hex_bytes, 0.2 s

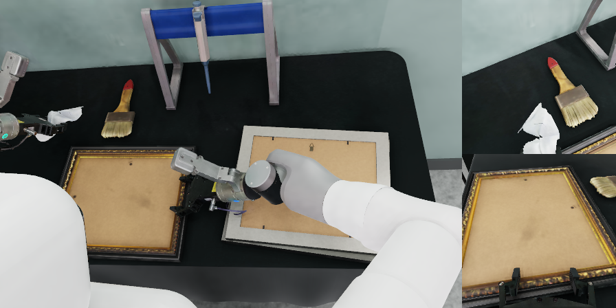R -236 847 408, -84 51 20, 23 -1 97, 69. L -546 760 579, 19 79 59, 90 10 -41, 40. Camera 875, -12 85 51, 99 14 0

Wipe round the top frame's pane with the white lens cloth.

7FA80080480080080001C83C9057A38117FB7E385D
